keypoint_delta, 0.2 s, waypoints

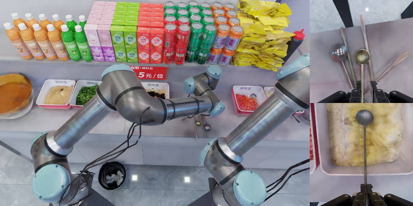R 813 926 565, 0 99 -15, 100 -1 -2, 5. L 298 979 605, -2 99 -10, -98 0 19, 19. Camera 1052, 2 83 56, 100 -3 0

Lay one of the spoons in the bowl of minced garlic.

R499503500505500500494500500 L503504500495499501504499499
